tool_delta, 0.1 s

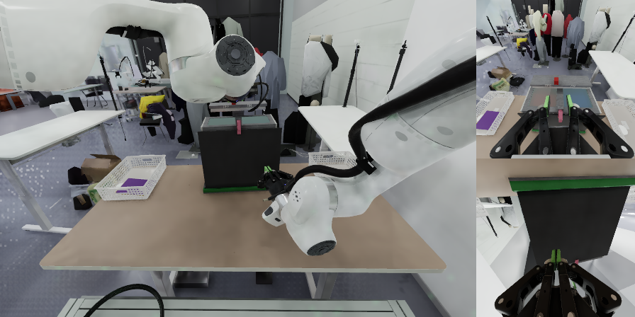R 93 392 632, -23 0 97, -97 0 -23, 0. L -16 141 705, -4 38 92, 100 -4 6, 36. Camera 547, -2 47 88, 100 4 0

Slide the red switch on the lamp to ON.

R500501500500500500501 L521499538499487505499
